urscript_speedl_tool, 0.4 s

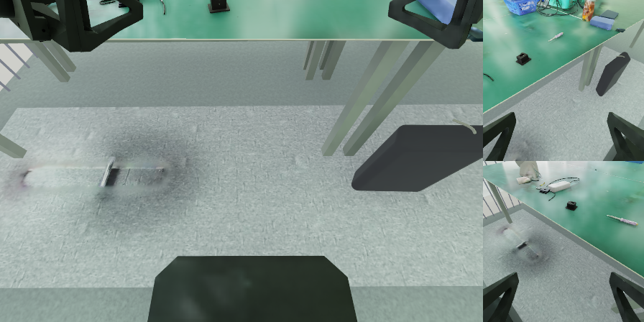R 206 115 288, -61 41 68, 74 0 67, 99. L -155 115 287, 61 41 67, 74 0 -67, 100. Base. Camera 292, -1 86 50, 100 1 0

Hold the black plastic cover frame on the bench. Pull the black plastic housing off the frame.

speedl(in_tool([0.000, 0.000, 0.000, 0.00, 0.00, 0.00]), a=5) # right
rq_move(2) # right
speedl(in_tool([0.000, 0.000, 0.000, 0.00, 0.00, 0.00]), a=5) # left
rq_move(2) # left
set_base([0.051, 0.003, 0.008])
